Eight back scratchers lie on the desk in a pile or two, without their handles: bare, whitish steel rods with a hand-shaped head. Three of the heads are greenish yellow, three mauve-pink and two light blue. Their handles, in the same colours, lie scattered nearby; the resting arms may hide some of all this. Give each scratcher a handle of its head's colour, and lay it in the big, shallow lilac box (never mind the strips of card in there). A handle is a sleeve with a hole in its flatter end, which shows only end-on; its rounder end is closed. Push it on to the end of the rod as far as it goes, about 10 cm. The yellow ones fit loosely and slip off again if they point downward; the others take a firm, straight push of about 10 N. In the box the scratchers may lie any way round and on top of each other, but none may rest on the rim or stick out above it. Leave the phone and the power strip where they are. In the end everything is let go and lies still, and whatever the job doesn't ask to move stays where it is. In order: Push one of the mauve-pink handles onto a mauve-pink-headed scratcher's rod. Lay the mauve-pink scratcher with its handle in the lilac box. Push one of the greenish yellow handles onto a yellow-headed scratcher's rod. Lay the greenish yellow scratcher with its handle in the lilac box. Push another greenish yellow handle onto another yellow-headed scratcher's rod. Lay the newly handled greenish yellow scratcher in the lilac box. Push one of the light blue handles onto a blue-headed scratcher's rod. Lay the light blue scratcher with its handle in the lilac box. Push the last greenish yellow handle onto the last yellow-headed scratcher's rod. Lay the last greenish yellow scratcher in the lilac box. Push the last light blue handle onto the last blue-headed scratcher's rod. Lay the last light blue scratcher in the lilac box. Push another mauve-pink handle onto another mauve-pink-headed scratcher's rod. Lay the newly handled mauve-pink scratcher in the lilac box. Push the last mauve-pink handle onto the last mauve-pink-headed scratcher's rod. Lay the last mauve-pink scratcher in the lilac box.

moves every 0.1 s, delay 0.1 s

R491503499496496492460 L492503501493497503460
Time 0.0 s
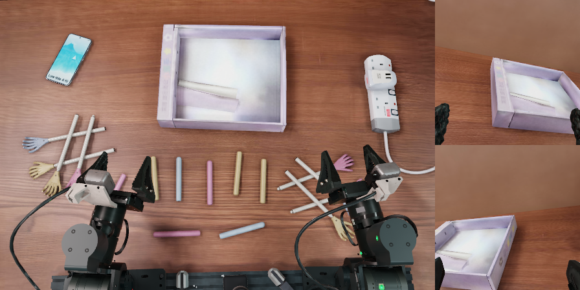C572 R559679303481502598596520518088 L453680301519505598595475483089

R482506498492493483460 L483506501486494506460
R466504495488485469467 L468503502475489510463
R458493494490479458484 L459491502471488514481
R456490495493473452493 L453489504467489515491
R458492497496470450500 L451492505465491515500
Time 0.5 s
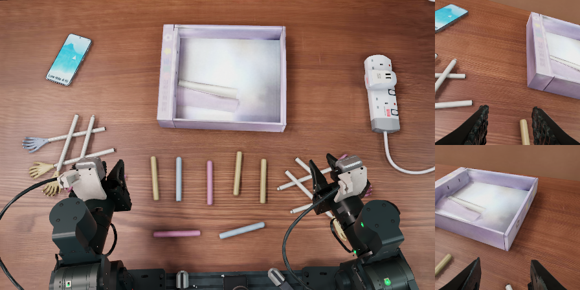C572 R546687300466533588593496538034 L442691300504546589598480506031

R459494498498466451500 L449493507463494513500
R458494499500462453500 L447494508462496511500
R457493499501458457500 L443495510461498507500
R455493499502455460500 L441497510461500504500
R454493500502451463500 L440498511461502499500
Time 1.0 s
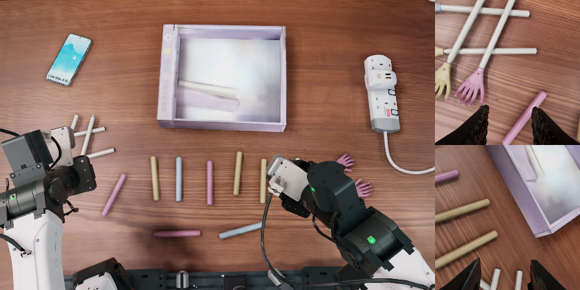C572 R529693296461571558544459580034 L423696299496592538597495523031

R453495500502449465500 L439500512462503495500
R452494500501446469500 L455498512478504498500
R451495499500444472500 L472496512494504503500
R450497498499442475500 L488490507501504504500
R448498497497440477500 L490489507503502504500
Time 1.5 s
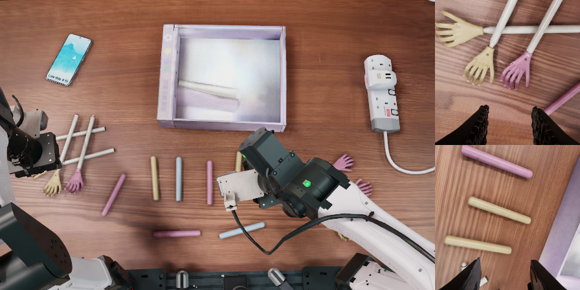C572 R514697294475593526465466587034 L408699301504600497597497523031

R449500497495439478500 L492490506503501503500
R450502498494439480500 L492491506503501503500
R455510498494445485500 L494493505502500502500
R460517498494451489500 L496496503
R473529499496467494500 L498498501
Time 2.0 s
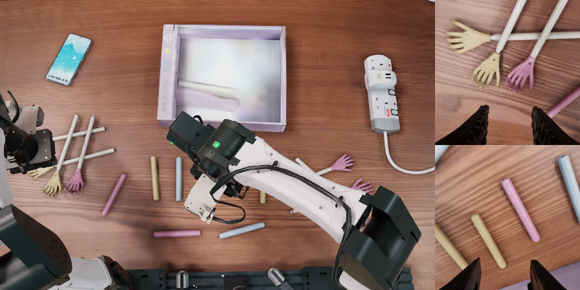C572 R498701293498600502409498541034 L406697302501600499598499522031

R481538500499480499500
R489526500500490501500
R498516495498495498500
R498508495498497499500
R497506495
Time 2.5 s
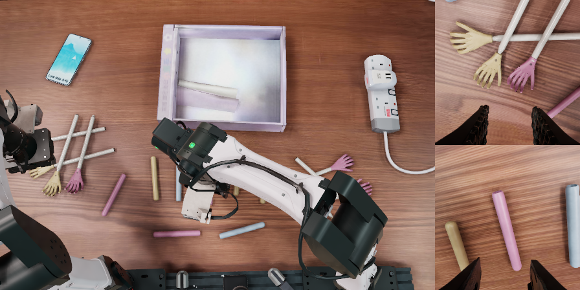C572 R493710294501600500402501521034 L406696302501600500598499522031

R497506495
R497505495
R498505496
R499504497
R499502498
hold
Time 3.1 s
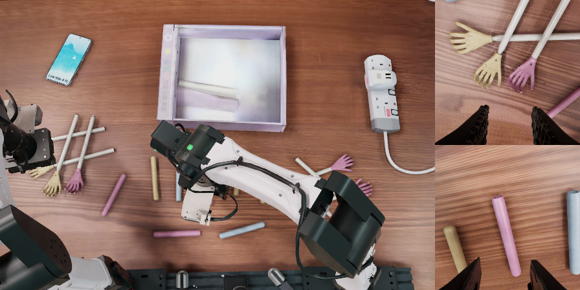C572 R493711293502600499402502520034 L406696302501600499598499522031

hold
hold
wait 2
R502508508501502500509 L510511508500511500495
R504516516501504500509 L519523516500521500495
R508529512499504498500 L528533520499530500500
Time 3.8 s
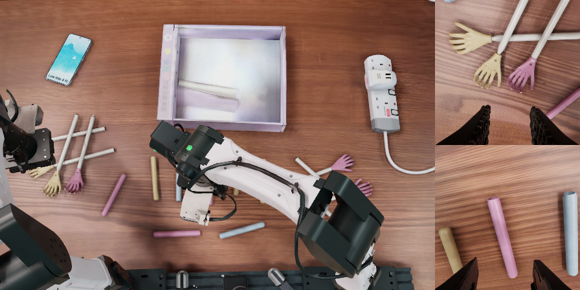C572 R491712294500600499402500519040 L406697304500600500598499519027

R512537506498503496500 L535540518497535499500
R512533502498503496500 L526530507496526499500
R510526501498502497500 L515518499497515499500
R509518502499502498500 L507509495498507499500
R509515502499502497500 L505508495498505499500
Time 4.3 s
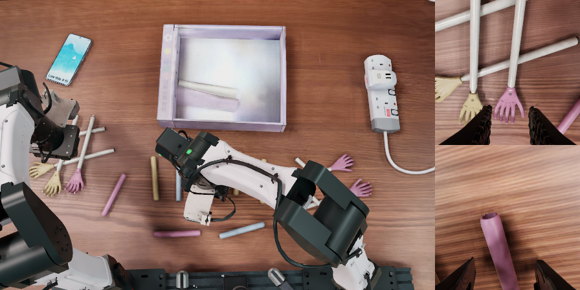C572 R493725294503600497402504521042 L414706311501600500599499489026

R510513501498502497500 L506508495498504499500
R512515500498502496500 L506508495498503499500
R512515500498502496500 L505506496
R512516500498502496500 L504504498
R510512501499502497460 L502502500
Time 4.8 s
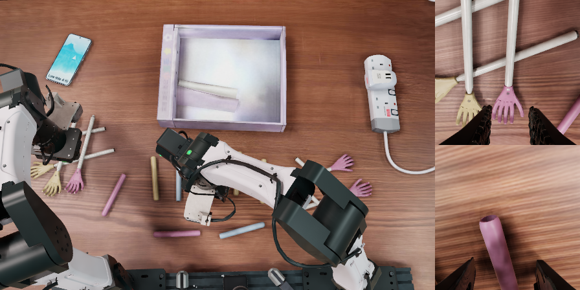C572 R493725294503600497402504521042 L415707309501600498599498486026

R508509503499502498460
R511505503499502496483
R510503504500502497489
R510503504500502497489
R510503504500502497489
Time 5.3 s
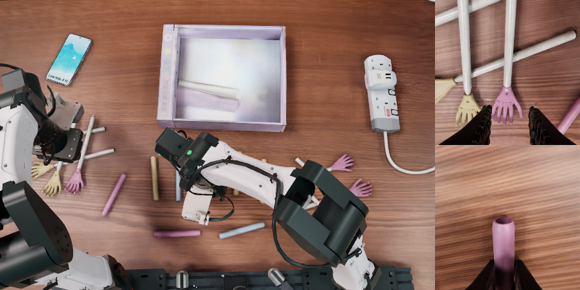C572 R491726295500600498402500521012 L415707309501600498599498486026

R508484504500502497490
R507465504501501498490
R501447507
R489432515507501506490
R487442517508501508490
R490460516508501508490
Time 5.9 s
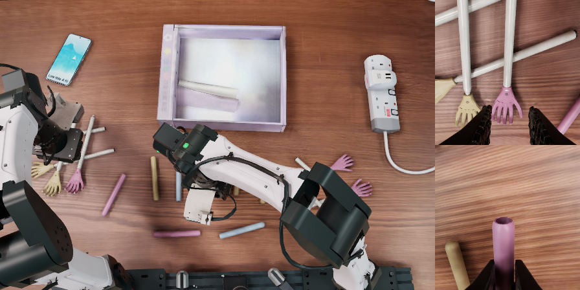C572 R494716293507600493402508521012 L415708309502600498599498486026

R496476511506501505490
R499482509504501503490
R499482509504501503490
R499482509504502503490
R498483509505501503490
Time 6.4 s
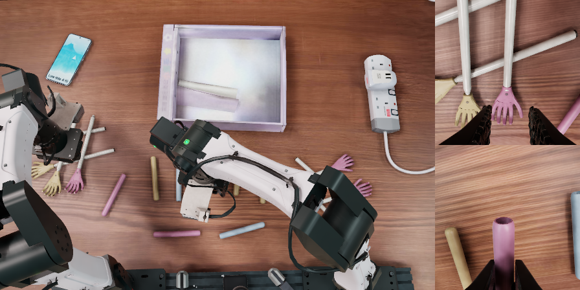C572 R493711294504600495402505521012 L415708309502600498599498486026

R498486507504501503490
R500492505
R501498503
R501501502
hold
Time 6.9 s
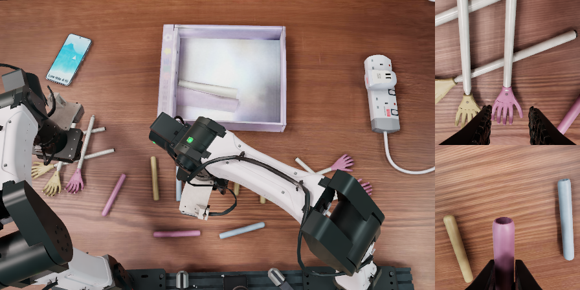C572 R492707296501600499402501521012 L415708309502600498599498486026

hold
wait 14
R503499504503502505490 L499513502500502501507
R505497510505505511490 L497526505500504501507
R514492516510509519490 L500535500498504500500
R520484518514511526490 L502537494496503499500
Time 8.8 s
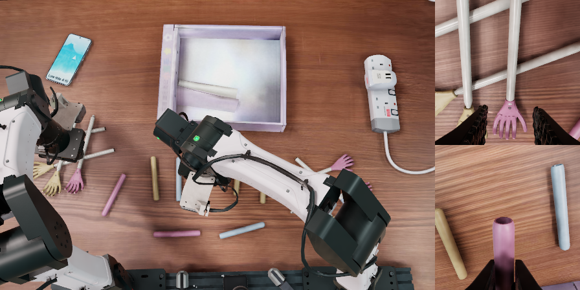C572 R492708300493600505403492524012 L415713311501600500599499485033

R522480519516512529490 L502530493496502499500
R523482517516512529490 L502524494497502499500
R523488516516511528490 L501518495
R524492514516510528490 L501515495498502500500
R523493514518508527490 L501511494498502500500
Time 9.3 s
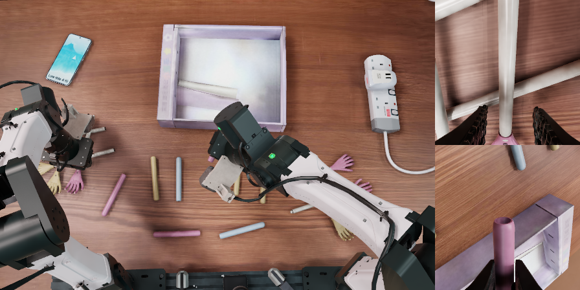C572 R498699314455580540423442528012 L416724310502600497599498484033

R523494514518508526490 L501511494497502499500
R519496509519507524490 L501511494497501499500
R515499504520506524490 L501511494497501499500
R502504487511503515490 L501509496498501499468
R492515475500501505490 L500508497499501500468
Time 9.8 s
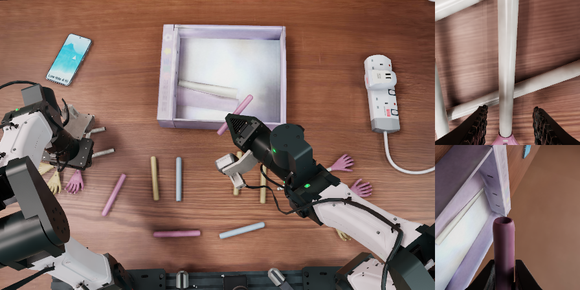C572 R504690324437534570457410505012 L415724310500600497599500483022

R490516476496501501490 L505506497498501497490
R493510483497502501490 L505505497499501497493
R499510488497503500490 L505494498499501497493
R500510488 L505483498499501497493
R501510489 L507462499501501497493
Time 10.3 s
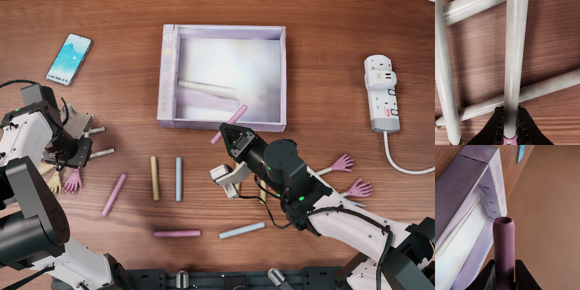C572 R501692319436532570460409505012 L414724309498600496599501483008

R501510489 L507442504504501499493
R502509490 L520438502508507496493
R501509490 L534444497509513492493
R502509490 L549460484505517488493
R502509490 L555472478503519486493
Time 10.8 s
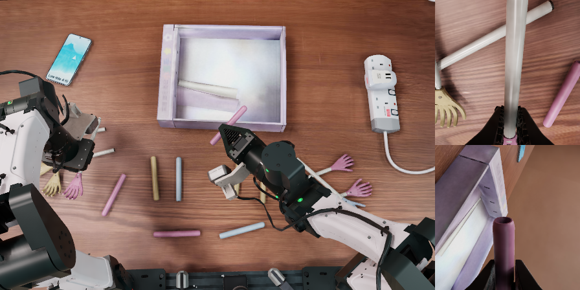C572 R501692319437532571459409506012 L423709303505599491597493475008

R501506492 L559479471500518485493
R500500496 L561482466498518485493
R500497498 L561482466497517485493
R500496500 L561482466496516485493
R500498500 L560482466495515485493
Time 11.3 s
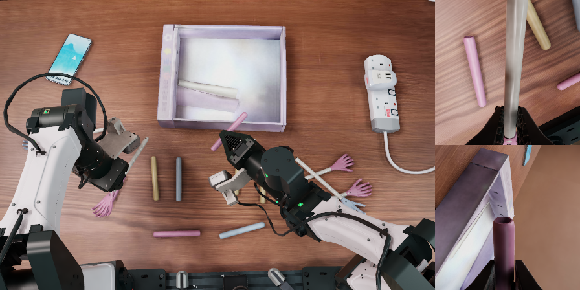C572 R501694317437534570459409508012 L446702290517597482584476452008

L561483464494514485493
L555485479495509488493
L550487494497504490493
L533489504498499493493
L521489510499497495493
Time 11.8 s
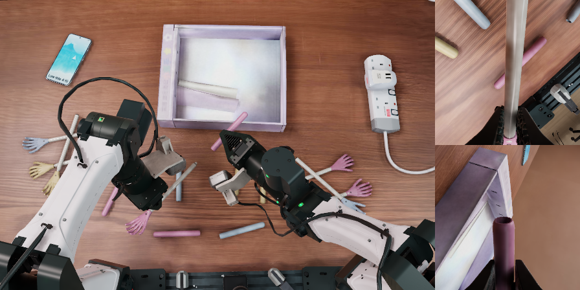C572 R501694317437534570459409507012 L467699280524592469569461439008

L513489512501497496493
L511490511503498496493
L509490510503498496493
L508490509502498496493
L507490508502498497493
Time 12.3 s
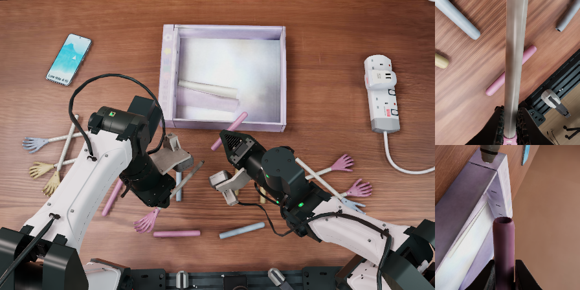C572 R501694317437534570459409507012 L470699281525591467570460441008

L507491508503499497493
L506491507503499497493
L506490507503499497493
L505492506502499497493
L503495503
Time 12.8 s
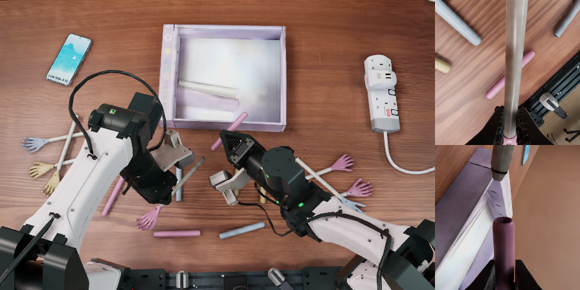C572 R501694317437534570459409507012 L471698283527591469570460441008

L502497501
hold
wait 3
R498499498498499503490 L499499500501502499493
R496499497496499506490 L499499500502504499493
R494499495496497506490 L499499500502504499493
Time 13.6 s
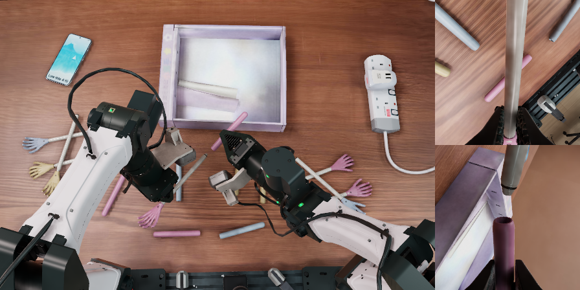C572 R501694317437533570460409508012 L472697283528591470569459441008

R493500493496495504490 L499500500502504499493
R491502490496492503490 L499500500502504499493
R489501488496490503490 L499499500502504499493
R490501490499491500490 L499500500501504499493
R493501492501492498490 L499500500501503499493
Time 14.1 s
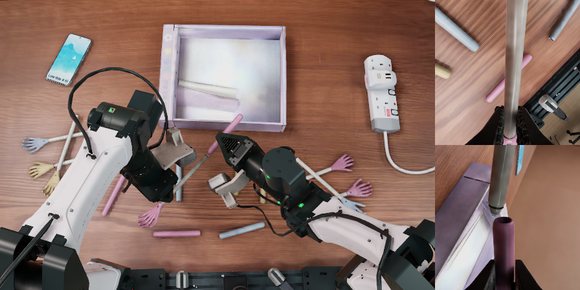C572 R498693314431532565464407508012 L472697283528591470567459438008

R495501495505492495490
R496501496508492492490
R497501496510492490490
R497501497512492489490
R497502496506495493490
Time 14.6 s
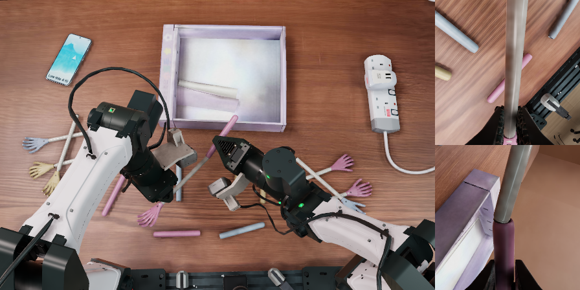C572 R497693313428532562457410498012 L472697283528591470565459436008

R496504495500498498490
R495507493489505505490 L500500500500499500493
R495510491480510511490 L500500500500498501493
R496510492475513515490
R495509491474513517490
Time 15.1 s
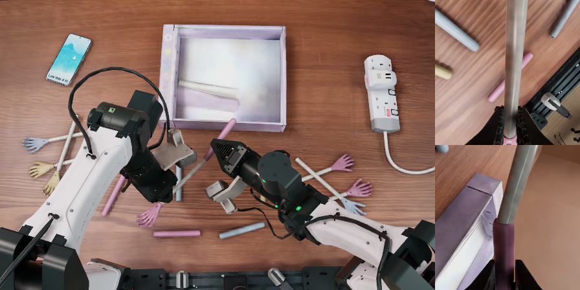C572 R496694311430534563459409504012 L472697283528591470565459436008

R496506493481509513490
R498504497488506509490
R500502500494504504490
R500502500496503502490
R500502500497502501490
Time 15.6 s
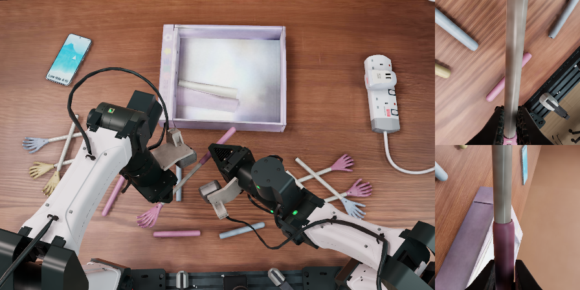C572 R495696309431536563472407523012 L472696283528591470566459438008

R500502500
hold
hold
hold
hold
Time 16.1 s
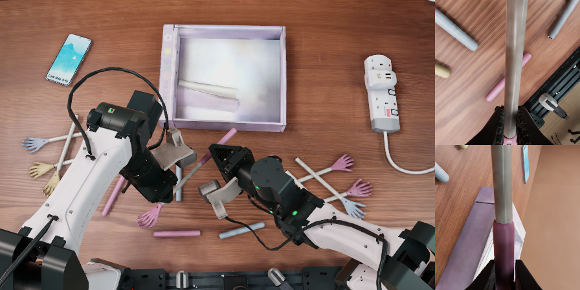C572 R495696309432537563473407526012 L472696283528591470566459438008

R492500492500494501490 L502499502500499499493
R486500485499489501490 L506498504501499497493
R477500473497482503490 L512494509503499493493
R468499460496475504490 L518491513505498489493
R465499452495472505490 L522488516506498487493
R462498445494469505490 L525485519508498485493
R458498437493465506490 L529483522508498483493
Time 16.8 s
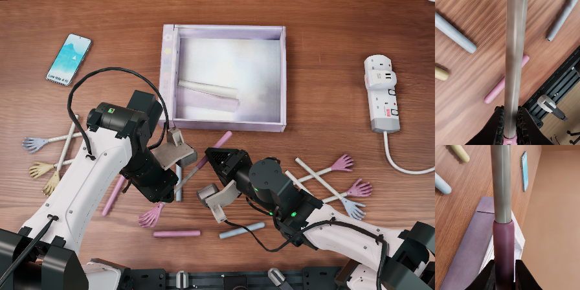C572 R493696307428537559473407525012 L473696283530591470566458438008

R455497430492461507490 L531481524509499481493
R452497425492460507490 L532480525510499481493
R449496420491459507490 L533479526511499480493
R444496414491460507490 L532479526511500480493
R441494411491461507490 L531480525511501481493
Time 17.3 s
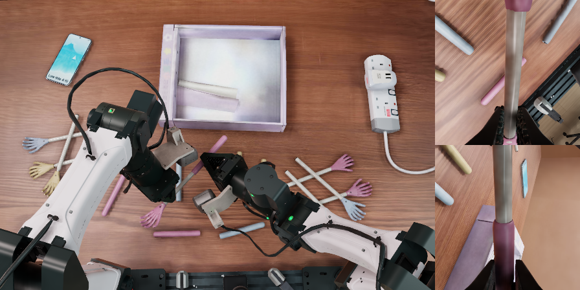C572 R490696303427537558472407525012 L474696283531590470567456440008

R439494408491461507490 L531480526511501481493
R438492409491462507490 L531480526512502481493
R439492411491463507490 L530480526512502481493
R442491413491464507490 L530480526512502481493
R448492419491464506490 L530480525512502481493
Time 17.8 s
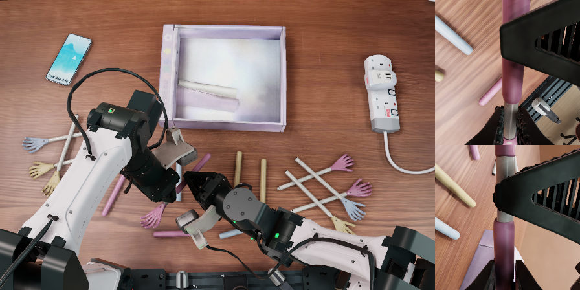C572 R481697294426537556472407525012 L473696283531590470568457441008

R448490420492462507490 L533479526511501480493
R451490426492463507490 L532480525510499480493
R454491431493464506490 L532481523509498481493
R465493452496474504490 L523487517506497486493
R476496474498484502490 L514492510503497492493
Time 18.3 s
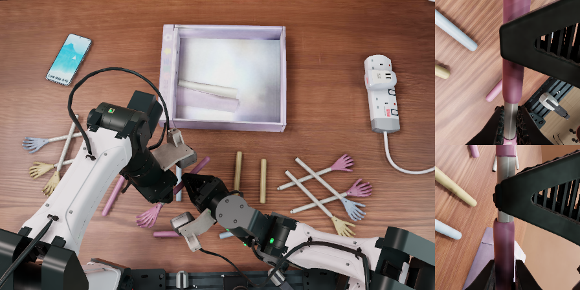C572 R481697293429537560473407526012 L472696283528591470565458437008

R487497490500493500490 L506497504501498497493
R498499505502502499490 L498501499499498501493
R497499504502502499490
R497499503
R496499503
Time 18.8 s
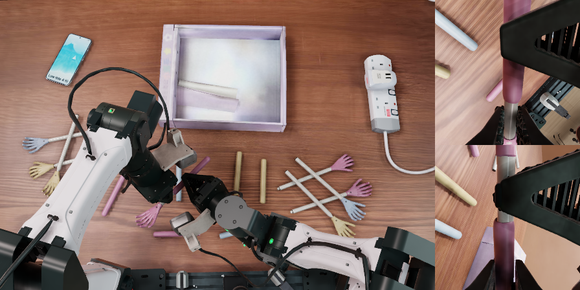C572 R481697293430538560473407526012 L472696283528591470566459437008

R496499503
R496499502
R496499502
R497498502
R497498502 L501500498
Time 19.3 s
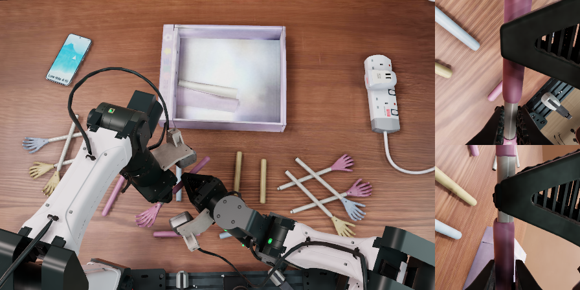C572 R480697294430538561473407527012 L472697283527591470566460437008

R498498501 L502499498
R498498501 L502500498
R499498501 L502500498
R499498500 L502500498
R499498500 L502500498
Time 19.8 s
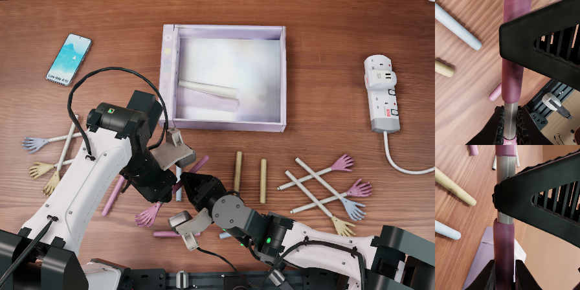C572 R480697294430538561473407526012 L471697283527592471567460437008

R499498500 L502500498
R499498500 L502500498
R499498500 L502500498
R499498500 L502500498
R499498500
